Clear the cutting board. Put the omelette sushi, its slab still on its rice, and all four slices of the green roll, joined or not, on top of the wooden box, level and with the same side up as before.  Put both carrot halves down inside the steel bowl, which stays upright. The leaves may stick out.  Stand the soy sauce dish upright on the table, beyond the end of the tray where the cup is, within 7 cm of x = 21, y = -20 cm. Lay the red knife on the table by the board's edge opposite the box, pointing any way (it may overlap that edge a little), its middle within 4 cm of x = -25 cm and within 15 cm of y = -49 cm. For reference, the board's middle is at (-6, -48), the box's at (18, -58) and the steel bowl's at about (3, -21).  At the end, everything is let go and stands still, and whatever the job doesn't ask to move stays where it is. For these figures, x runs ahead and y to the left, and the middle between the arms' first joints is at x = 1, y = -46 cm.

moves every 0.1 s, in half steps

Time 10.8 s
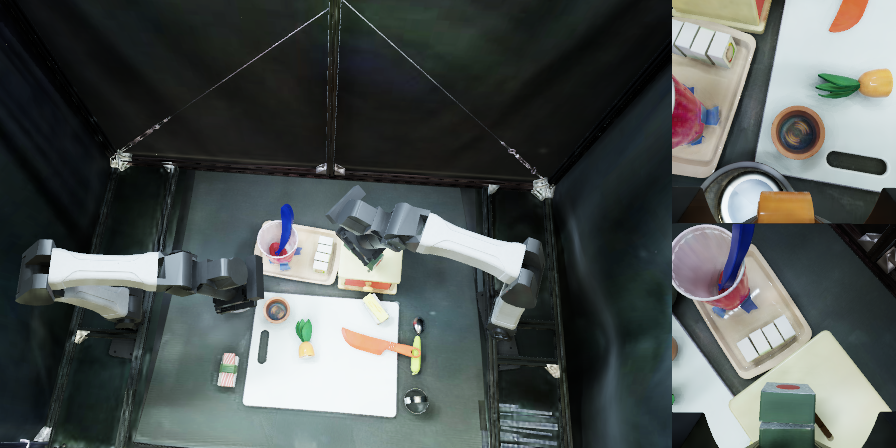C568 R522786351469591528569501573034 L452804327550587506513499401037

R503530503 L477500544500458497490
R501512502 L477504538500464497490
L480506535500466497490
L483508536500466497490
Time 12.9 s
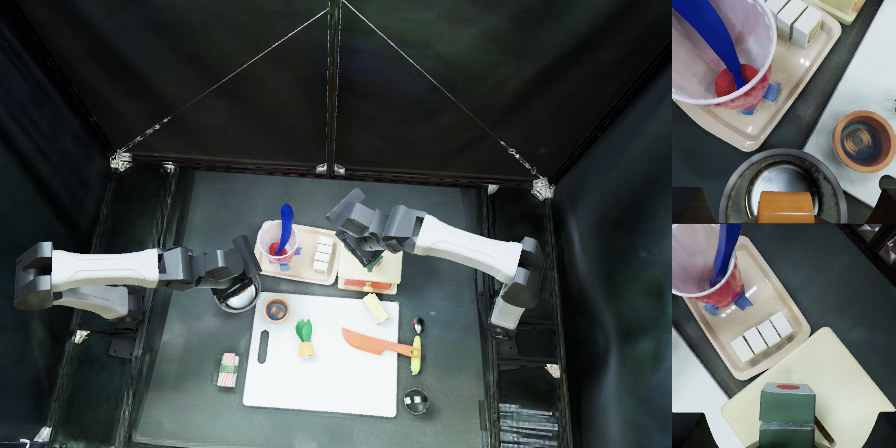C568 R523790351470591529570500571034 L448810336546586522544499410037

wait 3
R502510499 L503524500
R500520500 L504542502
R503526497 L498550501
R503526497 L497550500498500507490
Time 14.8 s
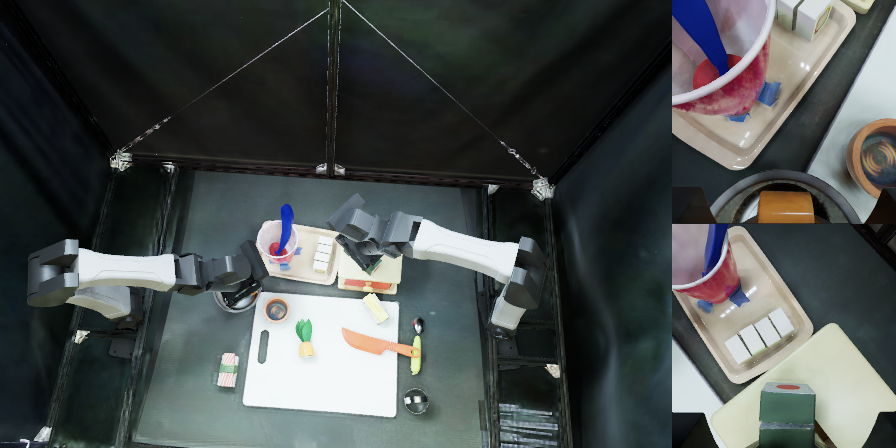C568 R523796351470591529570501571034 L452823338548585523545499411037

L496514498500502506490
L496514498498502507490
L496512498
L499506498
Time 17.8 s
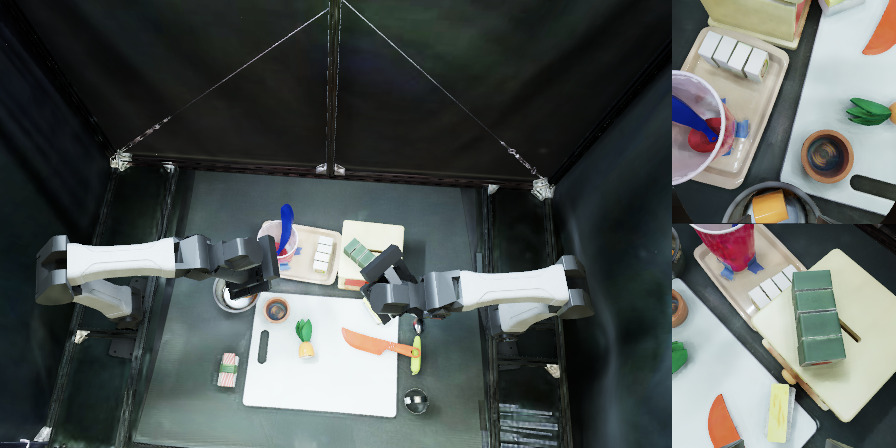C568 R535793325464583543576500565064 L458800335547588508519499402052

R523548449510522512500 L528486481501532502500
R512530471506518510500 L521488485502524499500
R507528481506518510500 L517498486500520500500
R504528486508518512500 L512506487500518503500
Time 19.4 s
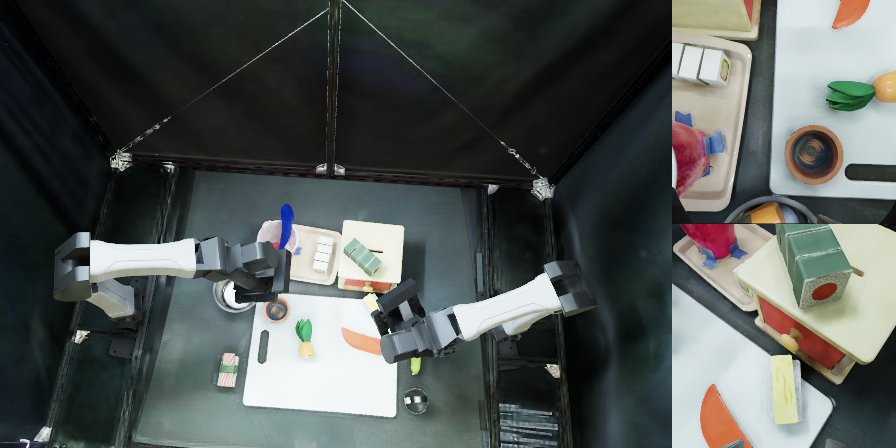C568 R540808316463574556585503553064 L461806332540592498497499400052

R500514500 L518492493500506494500
R500514500 L518492493500504494500
R500514500 L516492494500504494500
R502510499 L515494495
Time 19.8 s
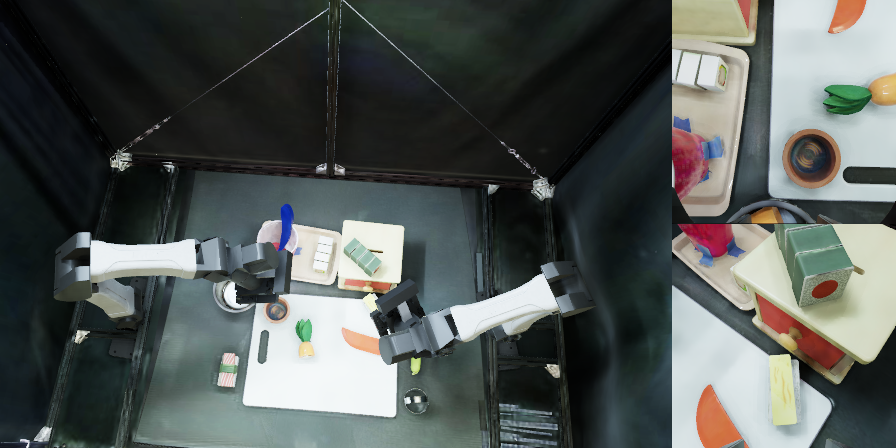C568 R540809316464574556585501553064 L462805332541591497495499400052

R500506497 L509496498
L504498499
hold
hold
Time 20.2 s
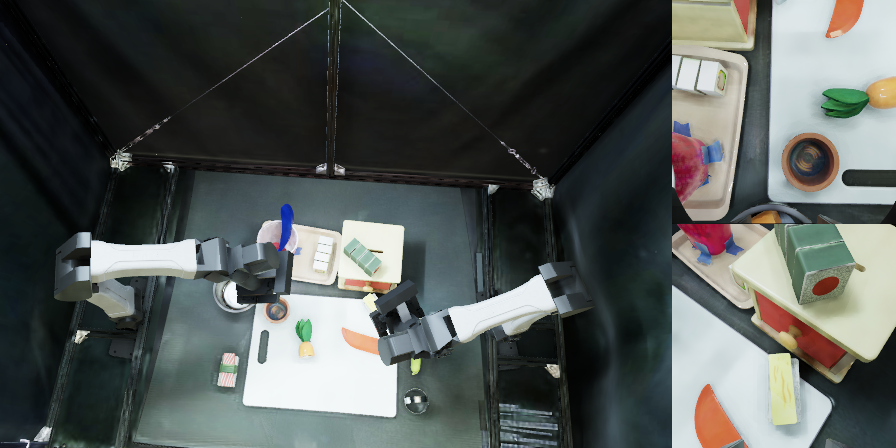C568 R540809316465574557585501552064 L463805332542591497495499400052

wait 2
R494524518 L513524500
R489546536502502496500 L524546498
R495556544502502490500 L519560497
R499554545504500486500 L503568495499500508500
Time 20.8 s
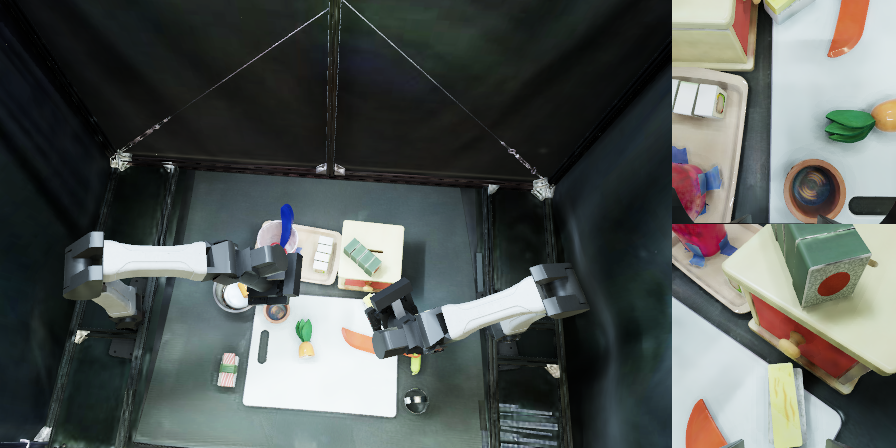C568 R537816320465573558586502550064 L470809332546589497494500400052

R496542535501496492500 L493570495499498511500
R495534528499496493500 L490566495499498511500
R501530523499496490500 L487560498499496511500
R500526518498496491500 L483552499499496511500
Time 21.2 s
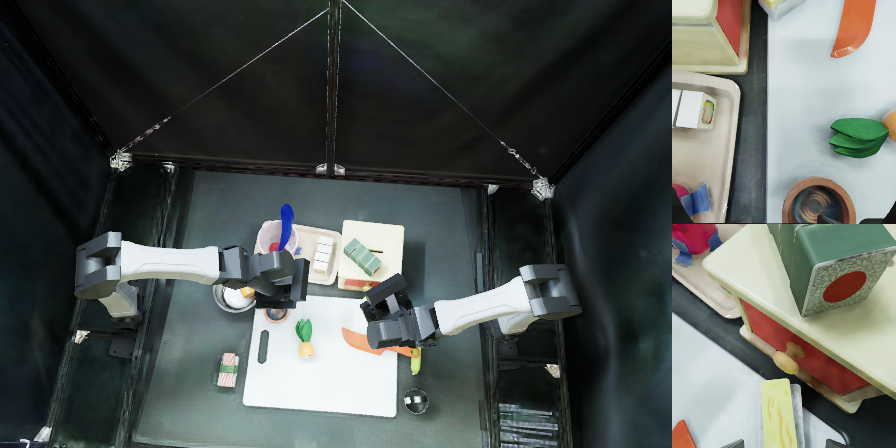C568 R535820324466573559586500550064 L473815331546589497492500400052

R500520513498496494500 L480544498499496511500
R498516513498496494500 L479540500499496511500
R495514510497496497500 L479538500499496508500
R491514511 L479538500499496508500
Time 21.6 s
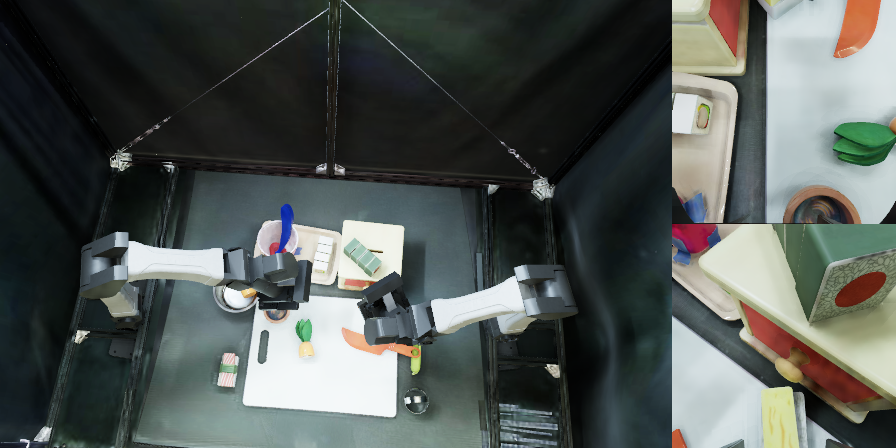C568 R533822326465573559586501551064 L475818331546589497492500400052

R491514511 L477540498499496511500
R493514511497496497500 L477540498499496511500
R497508508 L477534498499496511500
R500506506 L475528498499496508500
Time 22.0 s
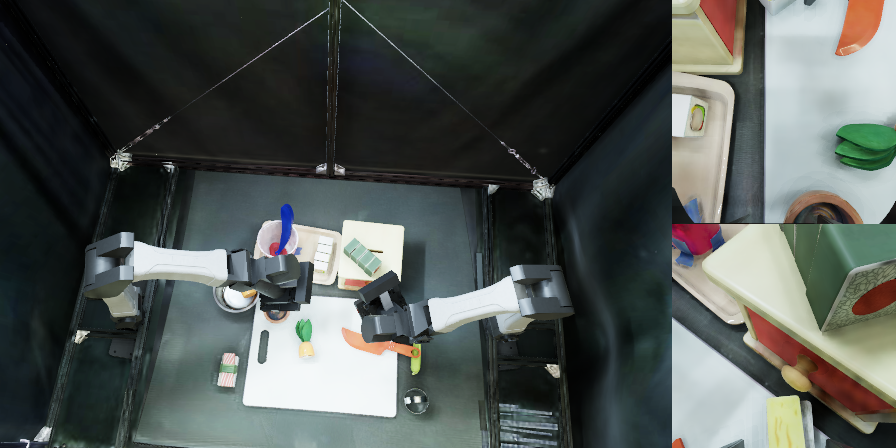C568 R532823326464573558586501551064 L475820331546589496492500400052

R504506505496498495500 L473524499499496508500
R504506505 L473524499499494508500
R504506505 L473524499501494510500
R504504505 L473522499501496510500
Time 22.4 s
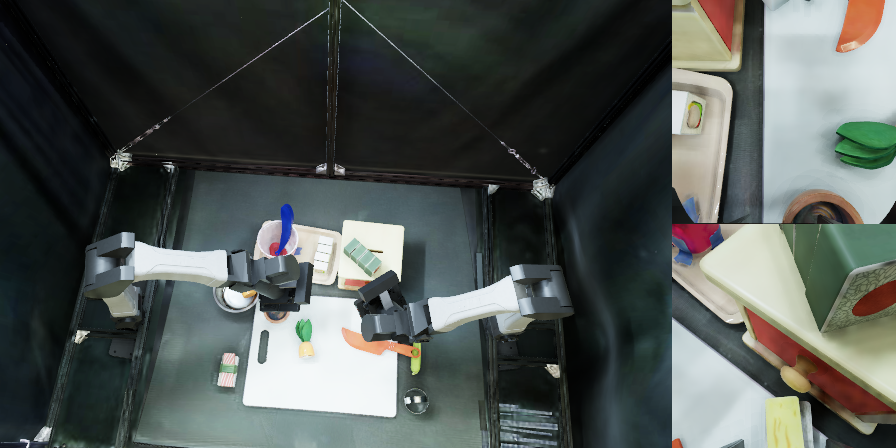C568 R532824327464573558586501552064 L475821331545589496492500400052

R503504503 L477518501499496508500
L486510502500496506500
L490506503
L494502505
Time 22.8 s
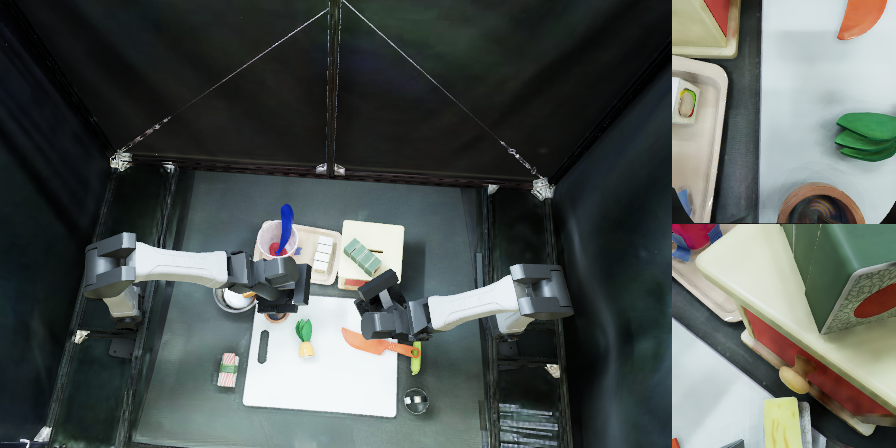C568 R532824327465574557585501552064 L472823330543590496494499400052

L495502504
L498500504
hold
hold
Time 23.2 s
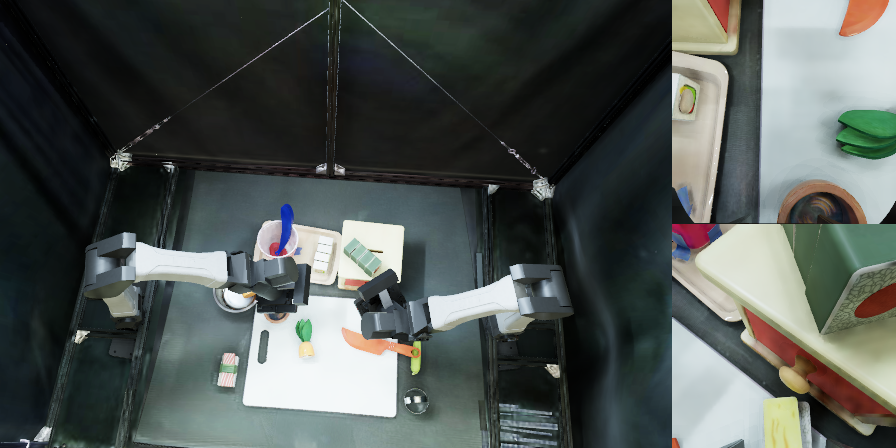C568 R532824327465575557585501552064 L472823331542591496494499400052

R500500500501500502460 L501500502500500500460
R501500502501500502460 L500500500500500500460
R501500502500500500469 L500500500500500500463
R498498501500500500485 L500500500500500500484
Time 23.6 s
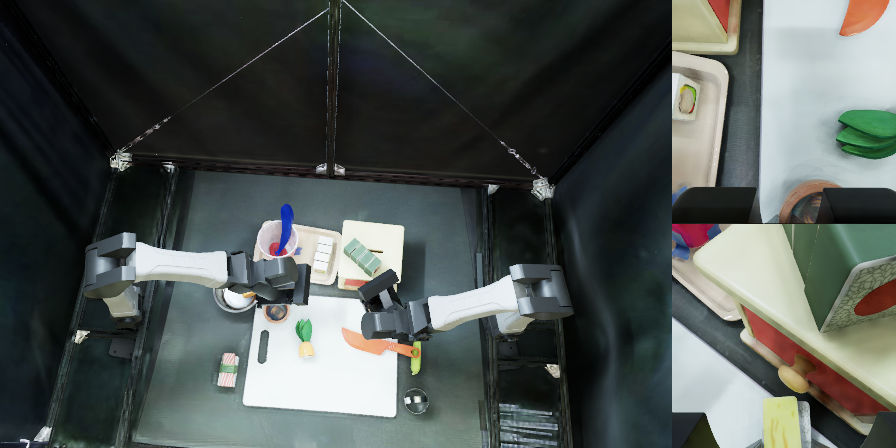C568 R532824327465575557585501552033 L472823331542591497494499400008

R498498501501500502485 L500500500500500500493
R498498501500500500485 L500500500500500500493
L500500500500500500493
R489460491501498507490 L517466496500500494493
R480424480499498514490 L536432493501500489493
R493382467499498514490 L545392485501500489493
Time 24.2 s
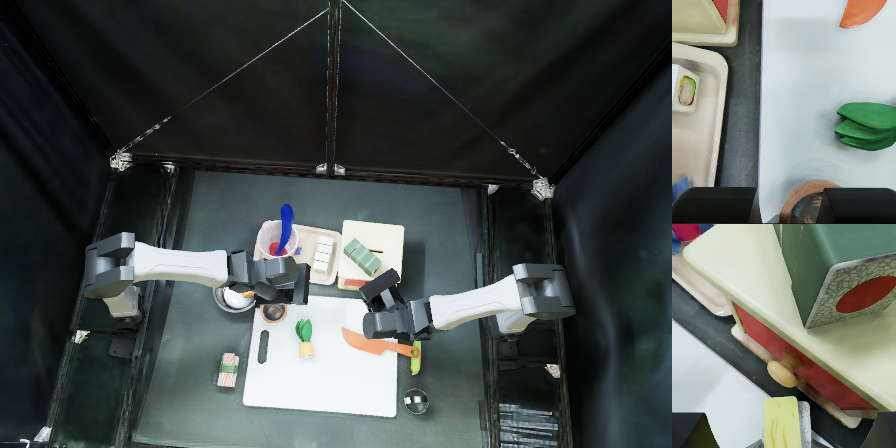C568 R535822327468576557585496553033 L471820330538592496495498400008

R491348455497500521490 L562360474501502483493
R494330450496502527490 L556342473503504482493
R501330452496504529490 L544338478501506483493
R502350462496506527490 L519368507501510483493
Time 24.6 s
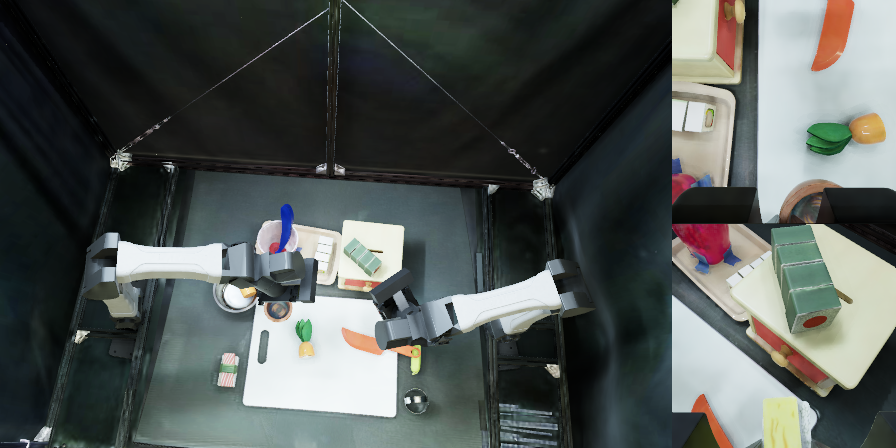C568 R540800320467576556584496555033 L475799327540592496493499400008

R499368472495506525490 L502402533501514483493
R500380479495506522490 L479426547502520487493
R497408484497504521490 L485432541503518485493
R492410499497502524490 L488434542503522479493
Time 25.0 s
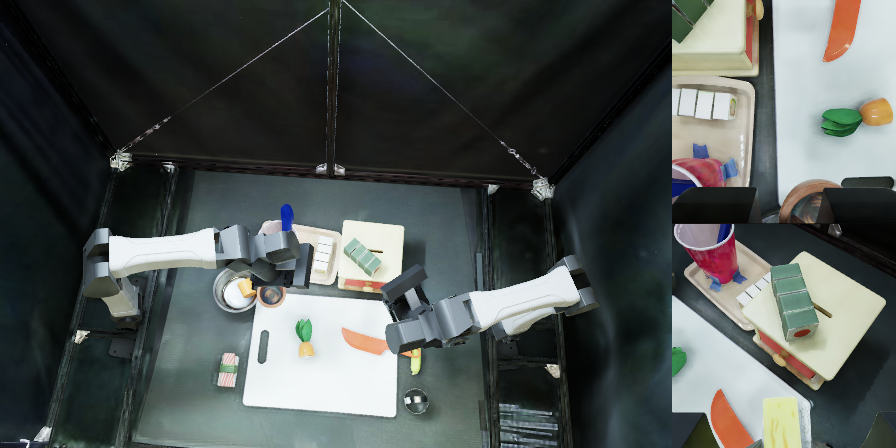C568 R542787318465575556584499554033 L471794334537593495489499401008

R497408518498498520490 L479446547502526480493
R503396529500496516490 L464458557501530483493
R505408527499494514490 L469470547503526485493
R495430541501490510490 L464482541501528489493
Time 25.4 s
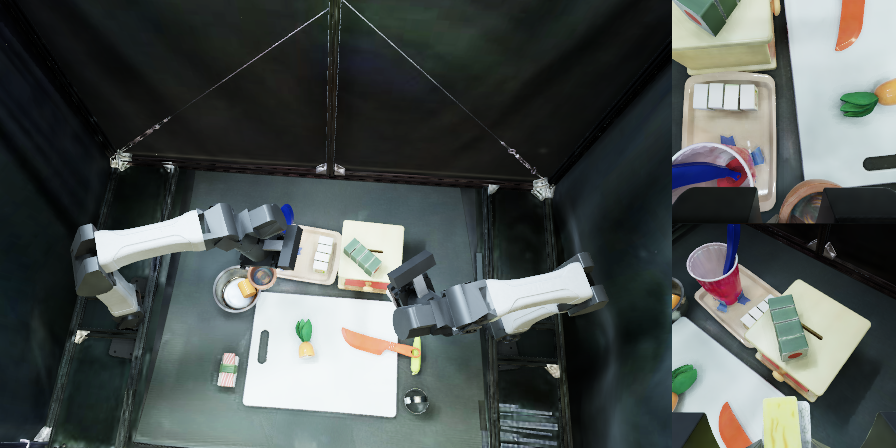C568 R542776322462573556584503554033 L466791345540592493481501402008

R491450557501486504490 L461490544499528490493
R486454573503484503490 L453492550499530490493
R490456553503482503490 L465486543502526487493
R493466551501480502490 L466486540502528487493
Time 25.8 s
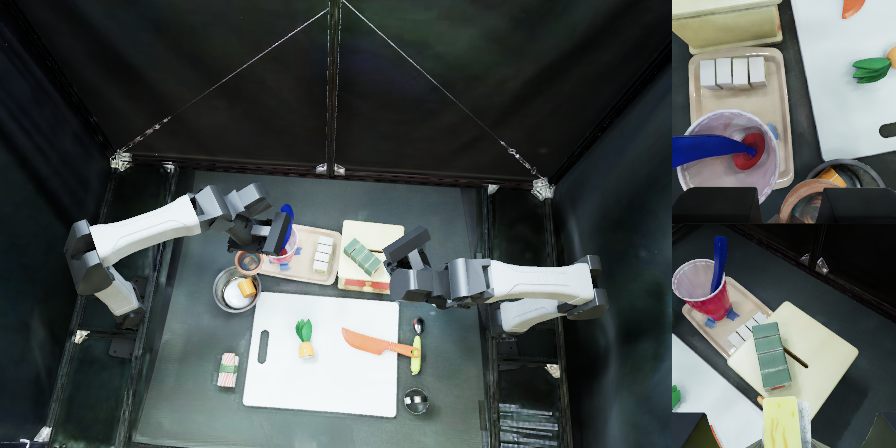C568 R540774334462574556583500555033 L458794354537592489473499404008

R491474555500478503490 L464488544502530487493
R493484569500478500490 L456492553502530487493
R500490550500478497490 L468490543505526488493
R498498547500478497490 L471498540505528488493
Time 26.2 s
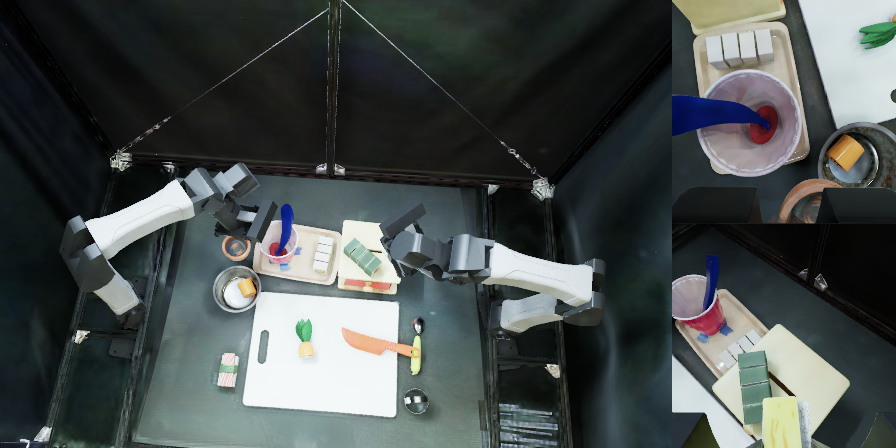C568 R539773346460574554580501559033 L450796363536592485465499406008

R489502552500478500490 L468508543504530489493
R488506566500478500490 L462518551502530490493
R491510547499480496490 L473516542501526492493
R489534536499478493490 L482536534499526493493
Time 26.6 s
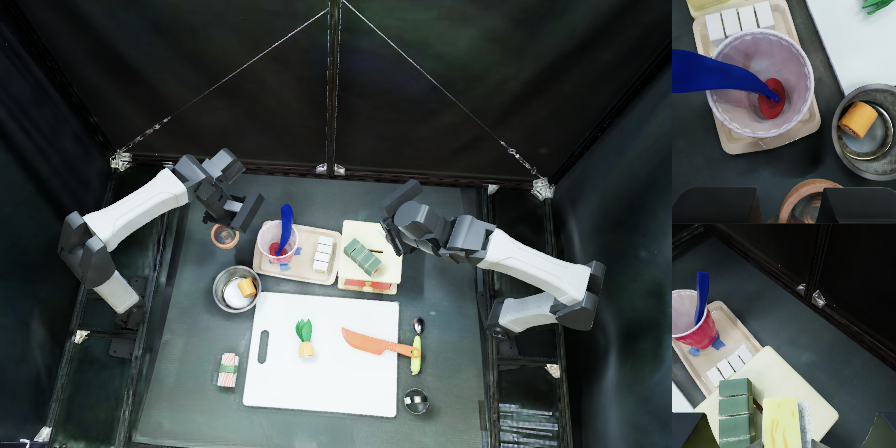C568 R538774358456573552577501564033 L443799371536592482457499410008

R484548534499480496490 L485554529499524493493
R487558543497482497490 L480568532499524493493
R492550531496484495490 L486552527500520494493
R492552512497486497490 L497550515500516494493
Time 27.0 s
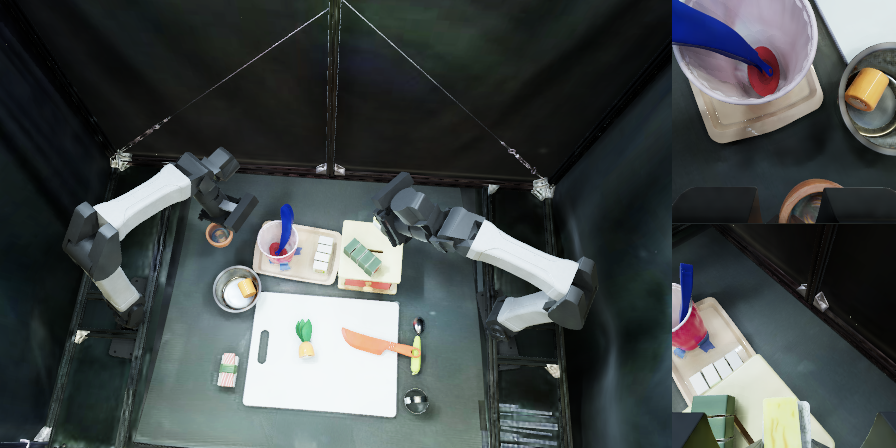C568 R536782365454573550574500568033 L438809375533592478450497414008

R492552499499488498490 L506548508501514492493
R495552497497492500490 L505552503499510493493
R499546498497494500490 L501548502498508494493
R497536500 L504536502498506494493
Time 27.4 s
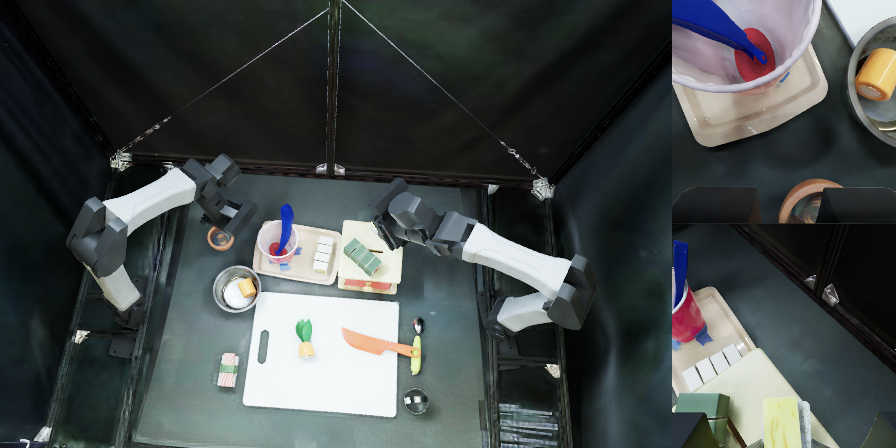C568 R535790366452574548571500570033 L438817376532592477446497416008

R497524497 L507522502499506493493
R499520496 L508516503499504493493
R497516497 L508516503501504492493
R497518497 L510518502499502493493
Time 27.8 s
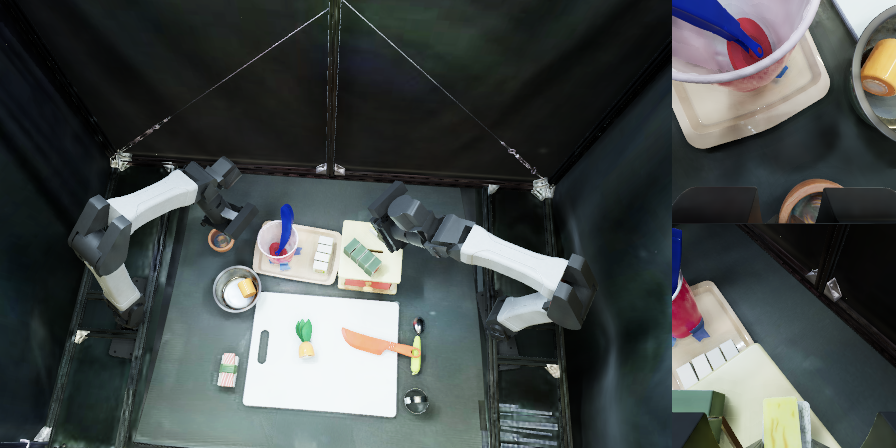C568 R536794366452574548571500571033 L437820376532592476445497416008

R497518497 L508518501500502494493
R497518497 L510516502500502494493
R497520497 L510516502500502494493
R497514497 L510512502
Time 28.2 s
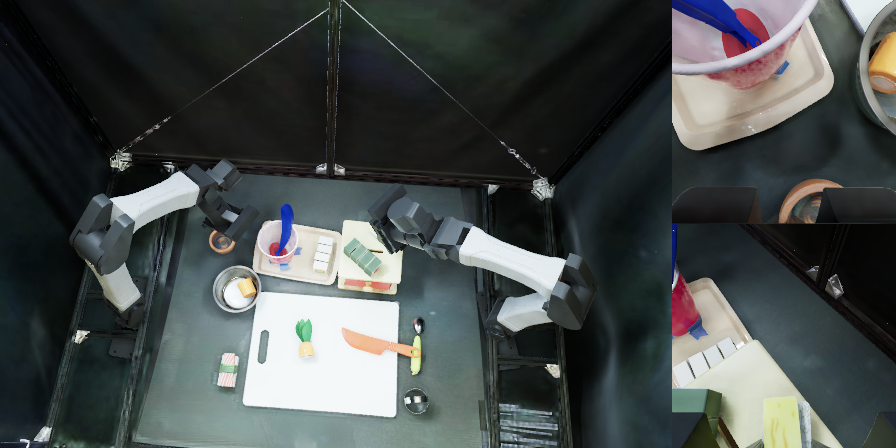C568 R536796366452574548570500571033 L437823376532592476445498416008

R497510497 L508508501
R497504497 L508502501499502496493
R496502498 L510500502500502494493
R496502498 L510500502500502494493
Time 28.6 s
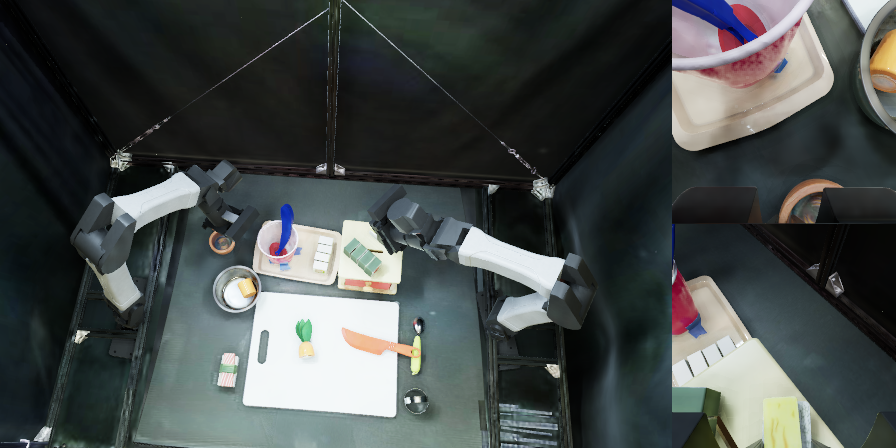C568 R536797366452574547570500571033 L437825376532592476445497416008

R496502498 L510498502500502494493
L508498501
L506498500
L506500500
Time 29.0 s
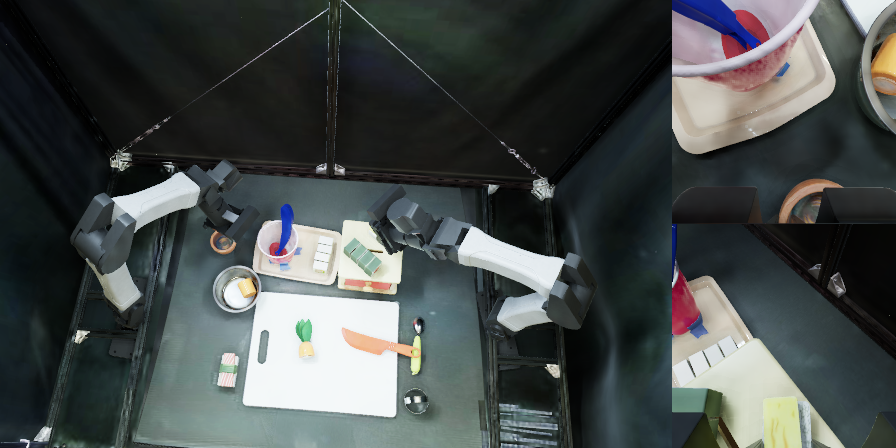C568 R535797366452574547570501571033 L438824376534591476445498417008

hold
hold
hold
hold
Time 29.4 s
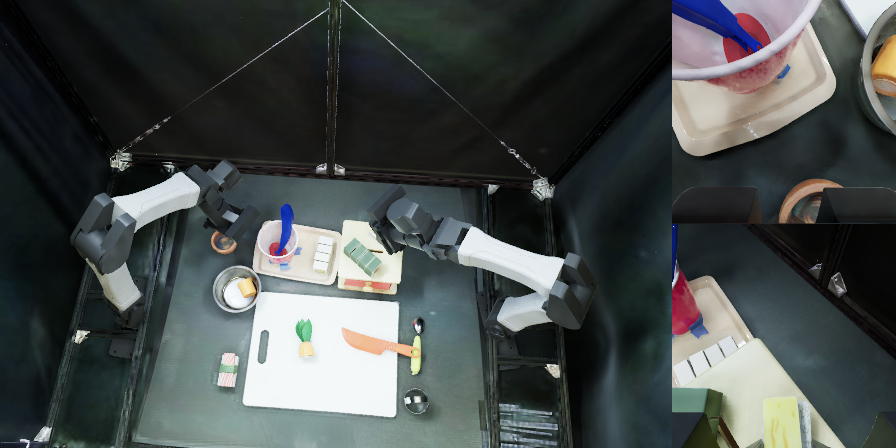C568 R535797366452574547570501571033 L439824376534591476444499417008

R502500499500500500523 L498500501500500500531
R502500499500500500523 L498500501500500500531
R500500500500500500518 L498500501500500500526
L498500501500500500505
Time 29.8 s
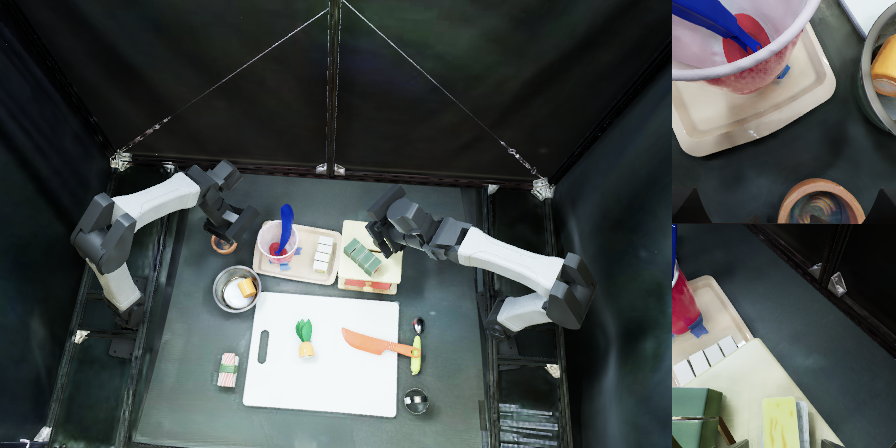C568 R535797366452574547570501571056 L439824376534591476444499417040

hold
hold
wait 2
R493460501504500505500 L511464509505500496500
R484422503508498512500 L521426519511502491500
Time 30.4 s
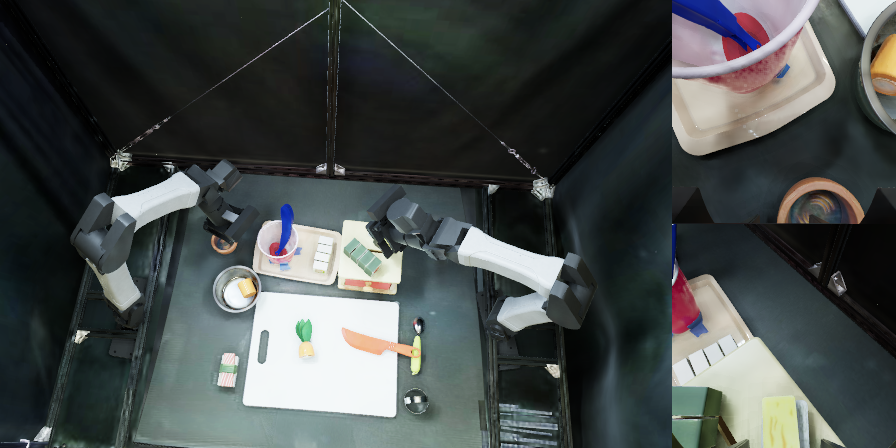C568 R536797365452575546570500571056 L438824376533591475444498417039

R484390500508498512500 L521388503512502490500
R483364499507496515500 L521360487514500488500
R490376485506494513500 L514358470514500488500
R495398473506492510500 L518370466514500488500
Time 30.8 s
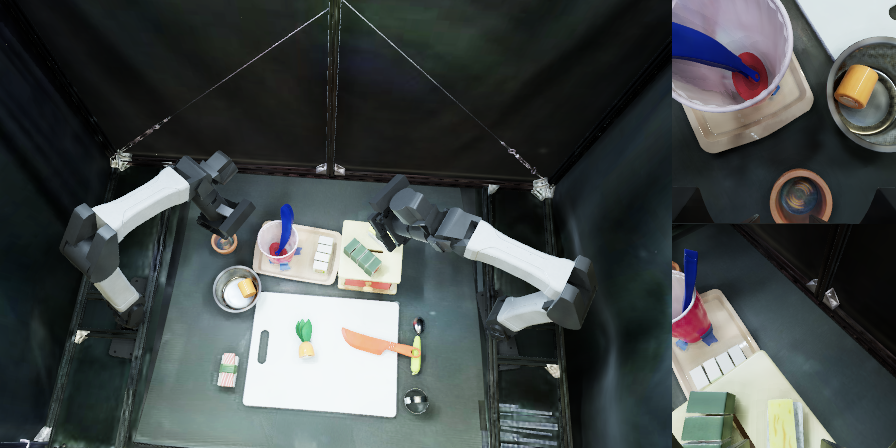C568 R536785365452574546570501572056 L438807373535591476443500418039

R502416462504490507500 L513388463509498489500
R498430467505492509500 L508414472508498491500
R505448456502490506500 L513418466506500492500
R515468437498488501500 L519412455505504493500
